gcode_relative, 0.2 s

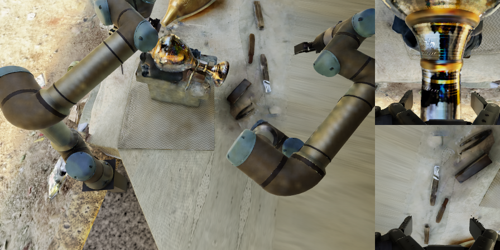R 372 -529 439, 49 0 -87, -1 100 -1, 88. L 497 207 443, 28 35 -89, -94 31 -17, 87. Camera -247 4 1142, 41 -1 -91, -7 -100 -2

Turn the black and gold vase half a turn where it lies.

T2 G91 G1 X1.3 Y0.8 Z-1.7
